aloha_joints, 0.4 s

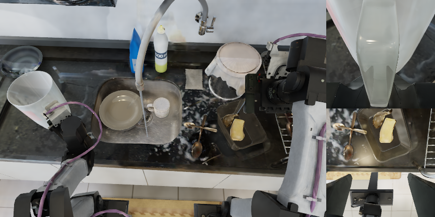R joints -10 86 110 -87 -4 -10, 276 -272 306, 47 0 -88, 2 -100 1, 87. L joints 11 70 16 42 -40 -7, 294 391 128, 63 76 -16, 77 -63 -1, 20. Camera -32 0 849, 48 1 -88, 4 -100 1
[0.184, 1.219, 0.285, 0.726, -0.692, -0.121, 0.23, -0.175, 1.495, 1.926, -1.522, -0.078, -0.178, 1.00]

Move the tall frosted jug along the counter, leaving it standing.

[0.421, 1.105, 0.162, 0.747, -0.230, -0.034, 0.00, -0.175, 1.495, 1.926, -1.522, -0.078, -0.178, 1.00]
